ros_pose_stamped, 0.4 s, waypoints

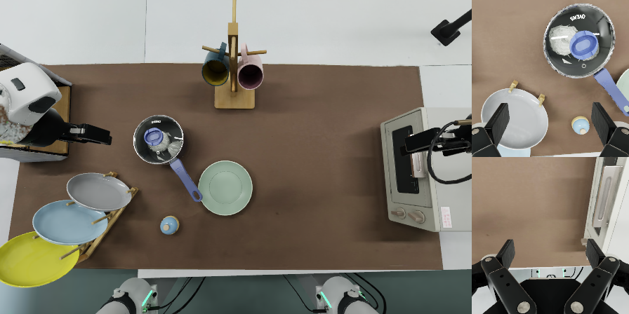R 519 -413 322, -13 -2 -99, -2 -100 2, 88. L 557 339 291, 0 -2 -100, -8 -100 2, 88. Camera 458 -4 749, 12 0 -99, -1 -100 0
right_pose: {position: {x: 0.5189, y: -0.4127, z: 0.3220}, orientation: {x: 0.998, y: -0.011, z: -0.067, w: 0.009}}
right_gripper: {position: 0.0876}
left_pose: {position: {x: 0.5572, y: 0.3390, z: 0.2910}, orientation: {x: 0.999, y: -0.040, z: 0.003, w: 0.011}}
left_gripper: {position: 0.0876}

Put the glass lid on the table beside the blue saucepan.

left_pose: {position: {x: 0.6010, y: 0.2619, z: 0.1555}, orientation: {x: 0.992, y: -0.086, z: 0.094, w: 0.009}}
